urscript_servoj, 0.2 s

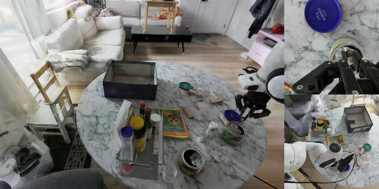R joints -5 1 -19 -145 -4 150 -108, 431 -200 124, 2 -8 -100, -100 4 -3, 18. Camera 369 454 597, 59 -51 -63, -63 -78 5
servoj([-0.0813, 0.0190, -0.3324, -2.5221, -0.0782, 2.6119, -1.8867])
rq_move(205)

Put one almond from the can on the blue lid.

servoj([-0.0936, 0.1115, -0.3433, -2.4169, 0.0136, 2.5647, -1.7477])
rq_move(254)
